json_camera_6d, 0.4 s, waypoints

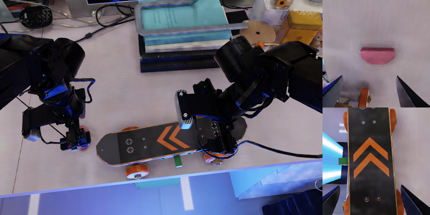R 78 50 557, -49 50 71, -15 -86 49, 87. L -184 52 589, 6 54 84, -26 -80 54, 77. Camera 605, 0 -49 -87
{"right": {"position": [0.078, 0.050, 0.557], "rotation": [-0.856, -0.139, -0.498, -0.148, -0.857, 0.494], "gripper": 0.087}, "left": {"position": [-0.184, 0.052, 0.589], "rotation": [-0.964, 0.251, -0.088, -0.258, -0.802, 0.539], "gripper": 0.077}}

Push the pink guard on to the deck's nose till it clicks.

{"right": {"position": [0.079, 0.050, 0.557], "rotation": [-0.856, -0.139, -0.497, -0.147, -0.858, 0.493], "gripper": 0.087}, "left": {"position": [-0.201, 0.052, 0.599], "rotation": [-0.959, 0.235, -0.161, -0.285, -0.809, 0.514], "gripper": 0.075}}
